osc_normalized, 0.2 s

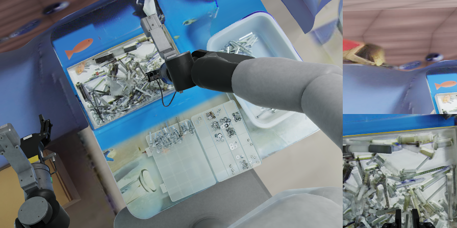R 467 -114 29, 32 7 -94, -18 -97 -13, 14. L 479 230 195, 82 -12 -56, -15 -99 0, 70. Camera 164 38 1228, 15 -10 -98, -54 -84 0

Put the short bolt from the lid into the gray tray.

[-0.001, 0.001, 0.002, 0.000, 0.000, 0.000, 0.57, 0.000, 0.000, 0.000, 0.000, 0.000, 0.000, -1.00]
